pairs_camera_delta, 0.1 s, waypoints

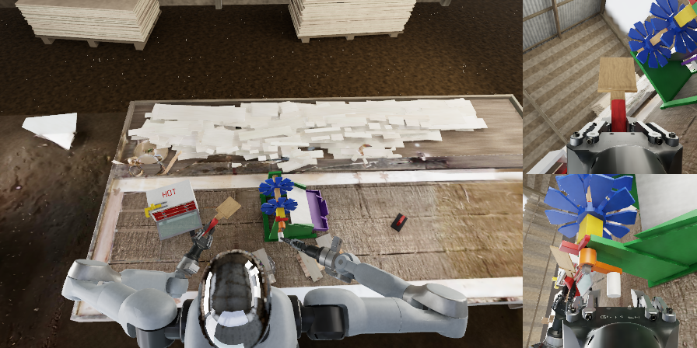R 103 289 1304, -77 -20 61, 50 43 76, 47. L -221 224 1356, 42 -76 50, 70 62 35, 22. Camera 1412, 2 -55 -84

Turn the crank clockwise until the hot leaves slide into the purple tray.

R: position x=-9 y=-4 z=+5 rotation rx=-0.5 ry=+0.1 rz=+0.1 grip=+1 | L: position x=+1 y=+0 z=-1 rotation rx=-0.3 ry=+0.1 rz=-0.1 grip=-22
